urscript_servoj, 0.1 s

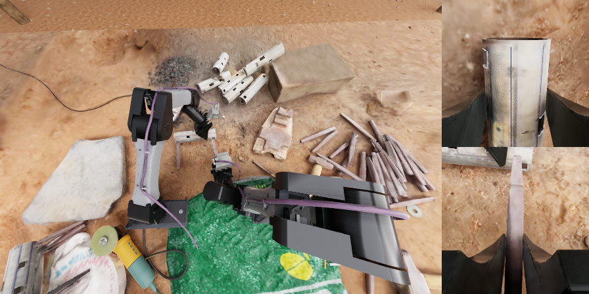R joints 76 102 18 43 55 37, 192 2 110, 90 22 -38, 23 -97 -2, 18. L joints -13 149 108 -59 38 67, 384 67 30, -29 -56 -78, -91 -10 41, 60. Camera 57 3 671, 36 -3 -93, -4 -100 1
servoj([1.3281, 1.7769, 0.3118, 0.7472, 0.9646, 0.6405]) # right
rq_move(203) # right
servoj([-0.2337, 2.6033, 1.8787, -1.0342, 0.6592, 1.1737]) # left
rq_move(79) # left

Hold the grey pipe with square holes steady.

servoj([1.3199, 1.8051, 0.3135, 0.7560, 0.9577, 0.6364]) # right
rq_move(255) # right
servoj([-0.2226, 2.6485, 1.8632, -1.0205, 0.6083, 1.1884]) # left
rq_move(198) # left
